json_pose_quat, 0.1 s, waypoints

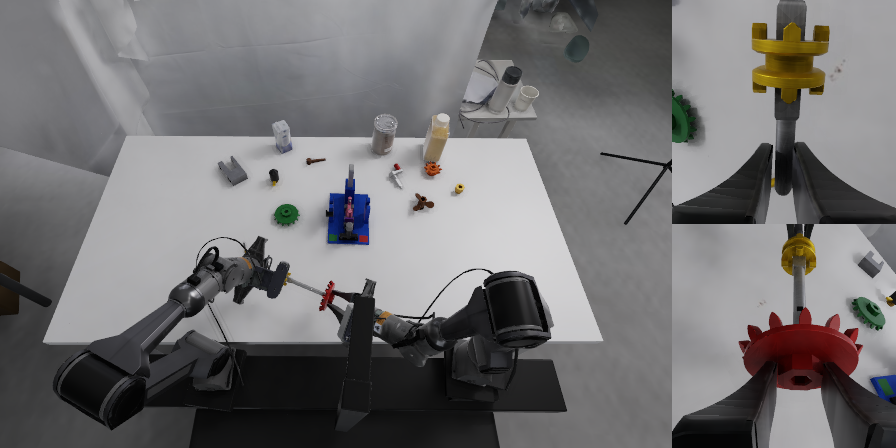R 126 21 93, 56 72 -40, 80 -35 49, 26. L 205 201 99, 43 -19 -88, -80 37 -47, 10. Camera -173 38 927, 52 -2 -85, -1 -100 2
{"right": {"position": [0.126, 0.021, 0.093], "rotation": [0.092, -0.619, -0.564, -0.538], "gripper": 0.026}, "left": {"position": [0.205, 0.201, 0.099], "rotation": [0.134, -0.525, 0.815, -0.203], "gripper": 0.010}}

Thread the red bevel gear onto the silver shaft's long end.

{"right": {"position": [0.126, 0.020, 0.092], "rotation": [0.092, -0.624, -0.562, -0.535], "gripper": 0.000}, "left": {"position": [0.205, 0.201, 0.100], "rotation": [0.134, -0.528, 0.814, -0.200], "gripper": 0.000}}
